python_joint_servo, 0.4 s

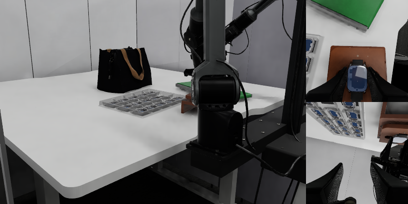R joints 9 103 -59 76 59 42, 339 -73 175, 13 87 -48, -97 2 -23, 49. L joints -43 100 -50 -39 21 66, 234 4 79, 13 -49 -86, -97 -24 -1, 36. Camera -343 810 302, 70 -66 -27, -68 -73 0
right.servo_j([0.153, 1.802, -1.029, 1.326, 1.031, 0.731])
right.gripper.move(0.049)
left.servo_j([-0.757, 1.745, -0.873, -0.678, 0.375, 1.158])
left.gripper.move(0.036)

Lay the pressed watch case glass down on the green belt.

right.gripper.move(0.050)
left.servo_j([-0.682, 1.679, -0.980, -0.607, 0.573, 0.761])
left.gripper.move(0.031)
